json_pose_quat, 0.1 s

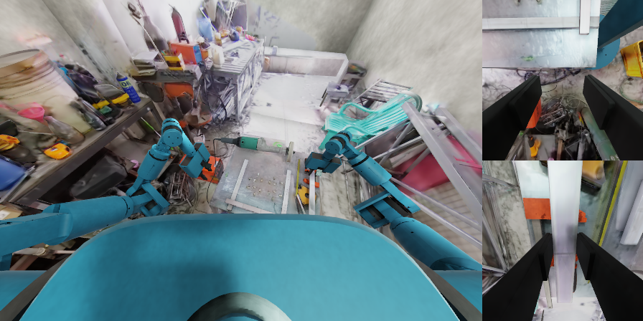R 472 -426 62, 0 0 -100, 29 96 0, 26. L 419 175 153, -9 -24 -97, -95 31 1, 47. Base. Camera 63 -1 755, 59 0 -81, 0 -100 0
{"right": {"position": [0.472, -0.426, 0.062], "rotation": [0.000, -0.148, -0.989, -0.001], "gripper": 0.026}, "left": {"position": [0.419, 0.175, 0.153], "rotation": [0.108, 0.584, -0.801, 0.074], "gripper": 0.047}, "base": [0.000, 0.000, 0.000]}

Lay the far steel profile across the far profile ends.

{"right": {"position": [0.470, -0.424, 0.062], "rotation": [0.001, -0.116, -0.993, -0.001], "gripper": 0.000}}
